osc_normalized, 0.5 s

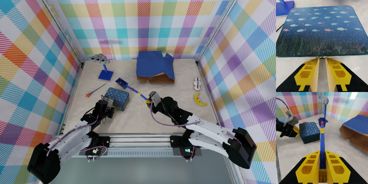R 226 -58 166, 62 68 -39, 74 -67 3, 11. L 227 206 54, 65 -23 -73, -35 -94 -2, 16. Camera -109 0 850, 51 1 -86, 0 -100 -2

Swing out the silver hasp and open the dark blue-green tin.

[0.000, 0.000, 0.000, 0.000, 0.000, 0.000, 1.00, 0.075, 0.333, 0.008, 0.008, 0.033, 0.114, 0.75]
